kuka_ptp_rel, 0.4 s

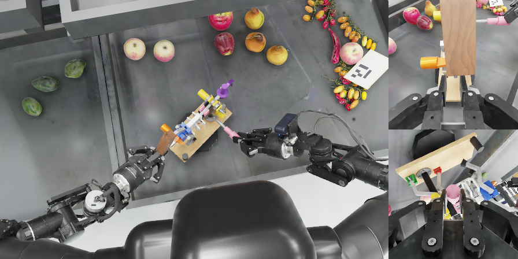R joints 35 -47 8 93 -94 2 12, 313 -130 224, 36 72 -59, -55 68 49, 22. L joints -23 46 -9 -106 -47 -9 -12, 290 114 240, 57 -66 -50, -76 -65 -1, 21. Camera 95 30 1314, 23 -2 -97, -9 -100 0

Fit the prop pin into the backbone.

R: PTP_REL {A1 1.79, A2 3.00, A3 0.46, A4 -1.91, A5 0.66, A6 1.42, A7 0.35}
R: GRIP(0.0)
L: PTP_REL {A1 0.34, A2 -1.42, A3 0.13, A4 0.80, A5 0.22, A6 -0.36, A7 -0.22}
L: GRIP(22.0)
